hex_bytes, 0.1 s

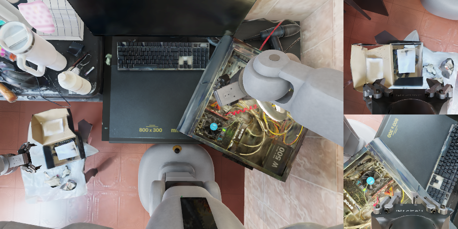R 167 688 111, -13 99 6, -40 -11 91, 23. L -617 1000 -145, -1 100 0, 25 1 -97, 96. Camera 971, 2 100 5, 100 -2 0

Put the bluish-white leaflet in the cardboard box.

800800800800800800C4B7F57F37FC8008008000E3
